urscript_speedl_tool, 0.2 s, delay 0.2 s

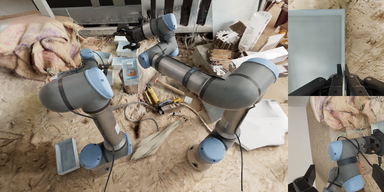R -157 547 686, -89 44 13, 43 90 -8, 88. L -359 927 688, 1 100 3, 4 3 -100, 4. Camera 1004, -2 85 52, 100 3 0

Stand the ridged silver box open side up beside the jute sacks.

speedl(in_tool([0.000, 0.000, 0.000, 0.00, 0.00, 0.00]), a=5) # right
rq_move(0) # right
speedl(in_tool([-0.003, 0.000, 0.025, 0.00, 0.00, 0.00]), a=5) # left
rq_move(255) # left
